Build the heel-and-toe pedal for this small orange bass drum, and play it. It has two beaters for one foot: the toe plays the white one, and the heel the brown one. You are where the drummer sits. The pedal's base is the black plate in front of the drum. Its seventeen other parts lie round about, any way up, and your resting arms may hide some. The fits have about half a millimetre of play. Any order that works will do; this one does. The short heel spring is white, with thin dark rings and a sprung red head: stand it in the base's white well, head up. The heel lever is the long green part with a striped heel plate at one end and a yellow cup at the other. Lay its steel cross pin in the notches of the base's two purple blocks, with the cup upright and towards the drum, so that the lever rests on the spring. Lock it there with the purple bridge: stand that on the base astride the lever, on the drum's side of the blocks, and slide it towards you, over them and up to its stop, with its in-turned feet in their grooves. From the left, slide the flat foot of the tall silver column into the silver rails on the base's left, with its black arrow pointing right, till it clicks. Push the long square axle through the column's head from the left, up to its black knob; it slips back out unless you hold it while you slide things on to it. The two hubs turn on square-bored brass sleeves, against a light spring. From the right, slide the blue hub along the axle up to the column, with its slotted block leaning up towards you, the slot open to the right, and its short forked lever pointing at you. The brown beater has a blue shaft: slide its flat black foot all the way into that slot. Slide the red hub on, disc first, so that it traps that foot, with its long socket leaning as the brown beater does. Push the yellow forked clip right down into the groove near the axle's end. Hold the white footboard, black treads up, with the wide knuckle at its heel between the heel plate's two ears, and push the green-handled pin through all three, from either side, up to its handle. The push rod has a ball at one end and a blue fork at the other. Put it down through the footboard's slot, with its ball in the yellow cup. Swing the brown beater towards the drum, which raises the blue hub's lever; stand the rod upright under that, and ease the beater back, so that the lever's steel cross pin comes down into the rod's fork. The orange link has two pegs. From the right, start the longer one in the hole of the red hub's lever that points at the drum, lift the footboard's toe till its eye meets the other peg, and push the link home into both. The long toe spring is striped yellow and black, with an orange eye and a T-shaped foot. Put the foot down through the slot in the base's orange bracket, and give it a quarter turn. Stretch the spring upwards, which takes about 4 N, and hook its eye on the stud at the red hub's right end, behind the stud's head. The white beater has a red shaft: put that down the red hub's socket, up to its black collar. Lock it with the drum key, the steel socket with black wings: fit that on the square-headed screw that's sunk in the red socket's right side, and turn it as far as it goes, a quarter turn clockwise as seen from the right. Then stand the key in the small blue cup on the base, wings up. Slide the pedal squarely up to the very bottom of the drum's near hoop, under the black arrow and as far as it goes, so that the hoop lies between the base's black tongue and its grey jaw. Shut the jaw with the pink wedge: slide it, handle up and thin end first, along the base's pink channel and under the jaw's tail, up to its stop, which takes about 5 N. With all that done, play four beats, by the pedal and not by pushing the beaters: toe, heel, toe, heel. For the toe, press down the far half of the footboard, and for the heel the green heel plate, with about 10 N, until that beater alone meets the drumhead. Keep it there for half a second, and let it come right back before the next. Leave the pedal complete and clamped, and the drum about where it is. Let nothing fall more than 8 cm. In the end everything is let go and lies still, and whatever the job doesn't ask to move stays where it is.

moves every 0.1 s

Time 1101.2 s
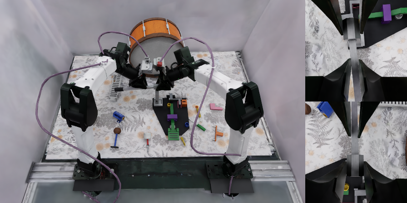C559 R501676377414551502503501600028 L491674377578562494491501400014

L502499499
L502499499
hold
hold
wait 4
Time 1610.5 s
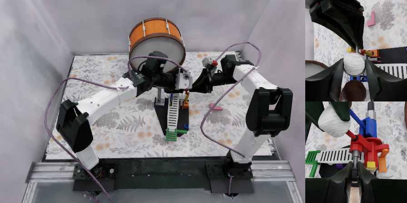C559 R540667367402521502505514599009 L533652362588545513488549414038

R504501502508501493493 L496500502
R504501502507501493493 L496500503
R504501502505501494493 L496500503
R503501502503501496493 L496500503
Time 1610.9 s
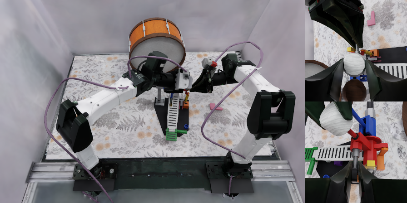C559 R541667367404526504506509599009 L533652362588545513488549414038

R501502502 L497500502
R500502502 L498500502
R500502502 L497500502
R500502502 L497500502
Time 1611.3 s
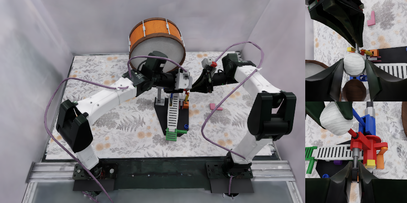C559 R541667367404527504507508599009 L533652362588545513488549414038

R500502502 L498500502
R500502502 L498500502
R500502502 L498500502
R500502502 L498500502
R500501502 L498500502
R500501502 L498500502
R501501502 L498500502
R500501502 L498500502
R500501501 L498500502
L498500502
L498500502
L498500502
L498500502
R501501500 L498500502
R502501499 L498500502
R505501499 L498500502
R507501498 L498500502
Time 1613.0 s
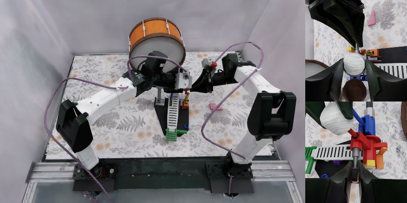C559 R541667367404527504506507600009 L533652362588545513488549414038

R507501498 L498500502
R510501497 L498500502
R511500497497500500493 L498500502
R512500497497500500493 L498500502
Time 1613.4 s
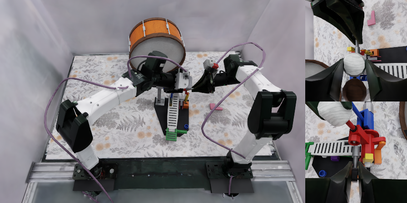C559 R544669368404529506507505600009 L533652362588545513488549414038

R509495494497499502493 L498500502
R504492492497499503493 L498500502
R501490492497499503493 L499500502
R498490493496499503492 L499500502
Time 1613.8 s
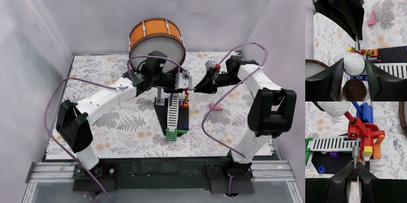C559 R546670368405530506507504600009 L533652362588545513488549414038

R498490494496499503493 L499500502
R498490495496499503493 L499500502
R498490495496499504493 L499500502
R498492495496499504493 L499500502
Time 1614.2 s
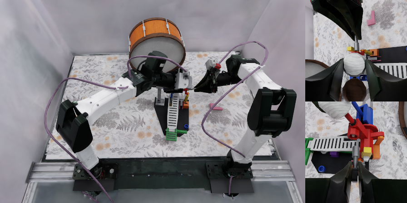C559 R546669368405530505506503600009 L533652362588545513488549414038

R498494494496500503493 L499500502
R497495496497500503493 L499500502
R497495498498500503493 L499500502
R498495499499500503493 L499500502
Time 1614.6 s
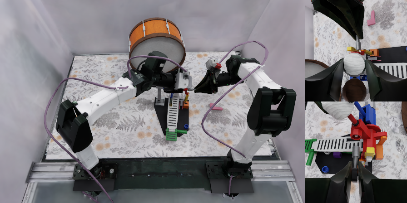C559 R546668367404529504506507600009 L533652362588545513488549413038

R498496500 L499500502
R499497501 L499500502
L499500502
L499500502
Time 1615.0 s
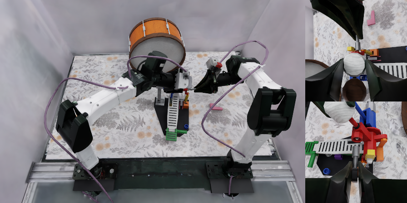C559 R546667366404527504506508600009 L533652362588545513488549413038

L499500502
L499500502
L499500502
L500500501500500500490
L500500499
L500500499500501500517
L500500500500501500517
L500500500500501500517
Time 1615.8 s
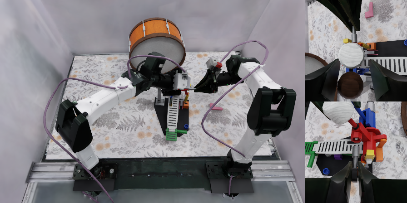C559 R546667367404527504506507600009 L528657363584552515489544411053

L510488498504504495500
L521476495507507491500
L523475494507507490500
L521475497507507490500
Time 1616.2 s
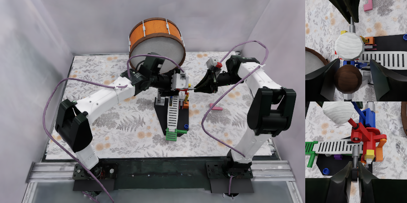C559 R546667367404527504506507600009 L527658363583554516489543410054

L519476497507506491500
L514479500506505492500
L509483502505503494500
L505487503504501496500
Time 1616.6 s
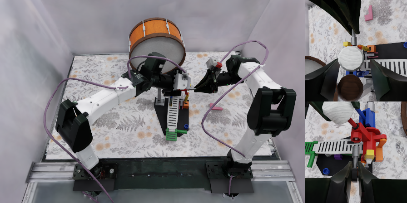C559 R546667367404527504506507600009 L531655362587548513488546412054

L503490503503500498500
L501494503
L500497502
hold
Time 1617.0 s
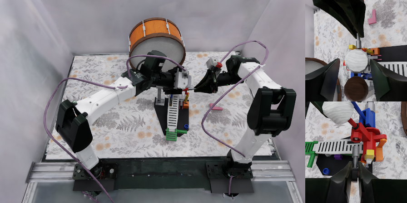C559 R546667367404527504506507600009 L532652363588545514489549413054

L498503500
L498503500
L498503500
L498503500
L498503500
L498503500
L498503500
L498503500
L499503500
L499502501
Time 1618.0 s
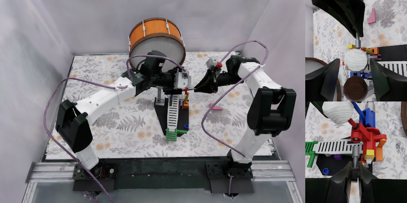C559 R546667367404527504506507600009 L532652363588546514489548413054

hold
hold
R500500497497501498493 L497499500
R501499495494501497493 L495495499
R502496490487503494493 L488492497
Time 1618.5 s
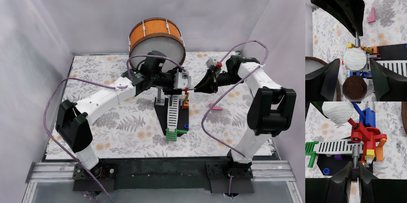C559 R546667367404528504506509599009 L531653363587547514488548413054

R503493485482505491493 L482488496501501499500
R504491480477508489493 L477481494501500499500
R505488477475510488493 L471477493500498498500
R505483475475512487493 L469476489497493499500
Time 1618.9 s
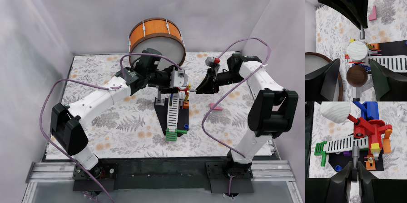C559 R547667364406534504513525596009 L527649362587547516489549414054

R504481474475513487493 L469476484495489501500
R504482474475514486493 L466477482492483502487
R503484475475514487493 L463478482490477502487
R503485475475515487493 L467487488489474501491
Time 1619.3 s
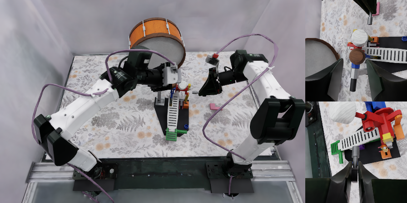C559 R549661358411546506529546584009 L517639358584547528502547412042

R503485476476517487493 L472495492490472500500
R503484476476518487493 L480511501490471499500
R503482476478519488493 L485526507490470498500
R504482477479520488493 L488534511490469496500
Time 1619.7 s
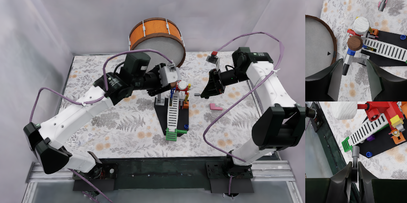C559 R550657352417556508546559567009 L512641356574552543523541412042

R504484478479521488493 L490529514493469493500
R504484479480522489493 L491520514497469490500
R503484480481523489493 L491511514500469487500
R503484480482524490493 L490508512501469485500
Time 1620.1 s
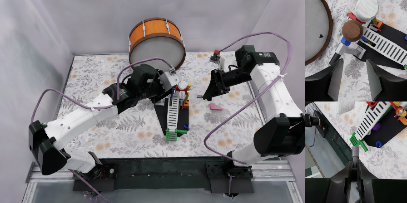C559 R551653347424565511562565544009 L509652357562554557545535418042

R503484481482525490493 L489507512502469484500
R504484482483525491493 L488508511502469483500
R504485484484526491493 L487507510503470483500
R504486484485527492493 L486506508504470481500
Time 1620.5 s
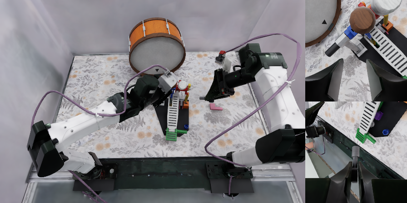C559 R551649343432572516573566518009 L506658358550549571567531432042

R504487485486527492493 L485505506504471480500
R505486485487528493493 L487509508505471479500
R505486487488529493493 L490512511506472479500
R505488489490527494493 L498520517506474480500
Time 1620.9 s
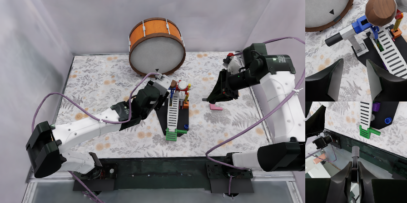C559 R552645339440577521577563491009 L503663359537541583584522451042

R505489490491526495493 L504527521506476481500
R505491492493523495493 L508531522505480484500
R505491494494522496493 L506535520505481485500
R505491494495522496493 L505534518506482484500
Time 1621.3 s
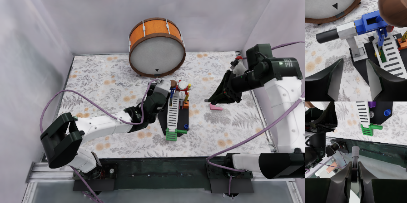C559 R553642337447581525575559470009 L506675364526536589593515467042

R505491495496521496493 L504530516507484484500
R505493495495523497493 L501531513507484484500
R506494496494525497493 L498530511507485484500
R501509505490525497493 L497521508506487485500
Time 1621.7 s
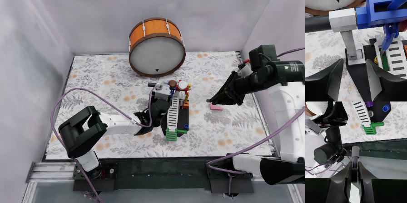C559 R554640335453583529568556452009 L507687367518531593597508478042

R496524513487524497493 L495515506505489487500
R492538518485520497493 L495504504505492490500
R491547522484518497493 L496499502504494492500
R491549526486516496493 L496501501502496495500
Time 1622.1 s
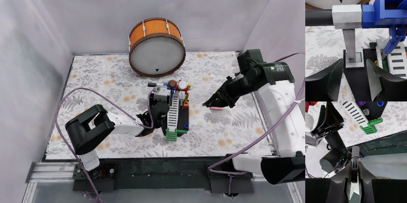C559 R551650337457588520559544433009 L507688369515526595599501484042

R494535522492513496493 L495504500501496497500
R493535518494512496493 L495506499501497498500
R492538515494512495493 L495506499501497498500
R490547514491512495493 L495506499
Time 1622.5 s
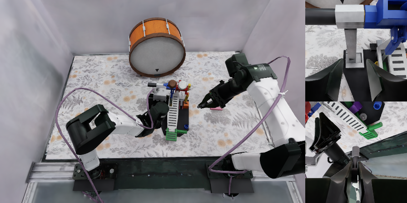C559 R548660340460591514554535423009 L506689369514525596599500485042

R493539513493510495493 L497504499
R494540512493511495493
R494541509494511494493
R492548505491512493493
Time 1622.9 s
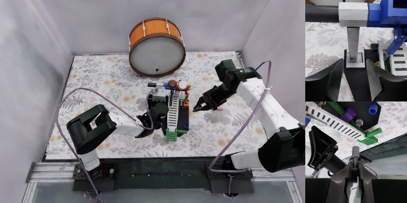C559 R545671341463593506548525416009 L506689369513524596599499487042

R494540504493510493493
R495541503493510493493
R497540501495510492493
R497543498494510492493
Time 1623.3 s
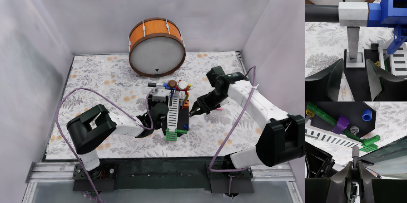C559 R542682340466594499543514411009 L506689369513524596599499487042

R498538498494509492493
R499532500496508493493
R500527500498507493493
R501525497498507493493
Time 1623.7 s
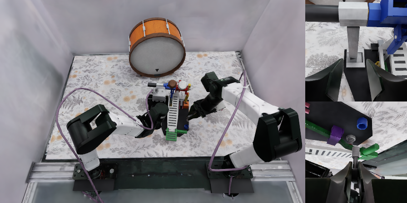C559 R541689339469595495538507408009 L506689369513524596599499487042

R502524496498506493493
R503521497498505494493
R504520497498505494493
R504517497499504494493
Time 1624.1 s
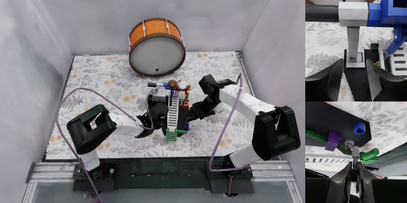C559 R540693338471595493535504406009 L506689369513524596599499487042

R504517496499503494493
R504517495499503494493
R504518495498503494493
R504516495498503494493
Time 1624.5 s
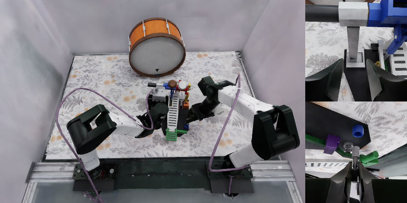C559 R540695338471595492534502406009 L506689369513524596599499487042

R504513497499502495493
R505511497500502495493
R505510497500501495493
R505510496500501495493
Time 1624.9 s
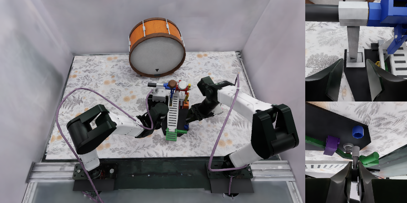C559 R540695338472596492533502406009 L506689369513525596599499487042

R505510496500501495493
R505509497500501495493
R503505499501501497493
R502502501
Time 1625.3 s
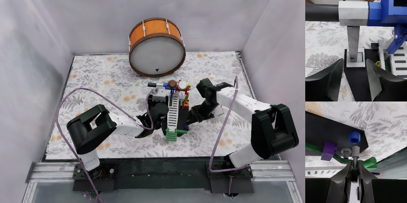C559 R541698337476597491533500405009 L506689369513525596599499487042

hold
hold
hold
hold
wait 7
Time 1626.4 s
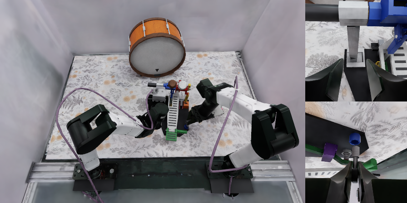C559 R541698337476597492532500405009 L506689369513525596599499487042

hold
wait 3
R499503500 L499500503
R497505500501499500493 L499501507
R497507501 L499502512
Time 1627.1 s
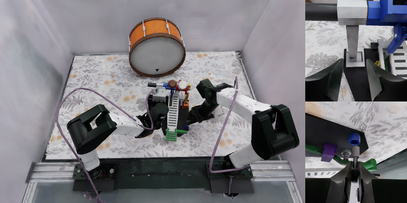C559 R541699336476597492533501406009 L506690368514525596599499486042

R497508502 L501502516
R498506503 L501500521501499500500
R499505503 L502494524
R499504502 L505488522503499497500
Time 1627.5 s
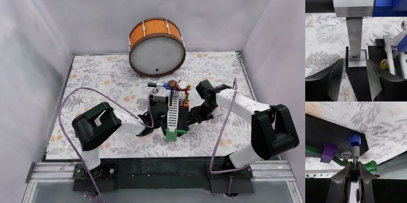C559 R541700337476597493533502406009 L505695371513529595599503486042

R499503502 L506484521504499496500
R499503502 L506484520504499496500
R499503501 L505485521504499497500
R499503501 L505486520504499497500
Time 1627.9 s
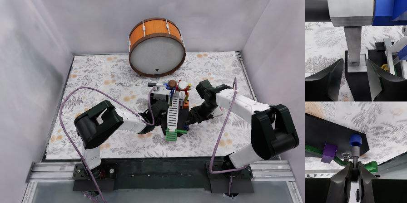C559 R540700337476597494533502406009 L506695374513529595599504486042

R499503501 L504485519504499496500
R500503500 L505485519504499496500
R500503500 L504484517504499496500
L504483515504499496500
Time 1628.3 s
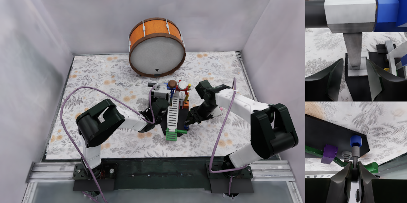C559 R540700337476597493533502406009 L506696376513530595599504486042

L504483513504499496500
L504483512504498495500
L504483512504498495500
L504483512504498495500
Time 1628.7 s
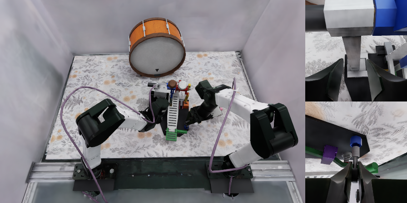C559 R540701337476597493533502406009 L506695377513529595599503486042

L503486510504498496500
L501491507503499497500
L500496503
hold
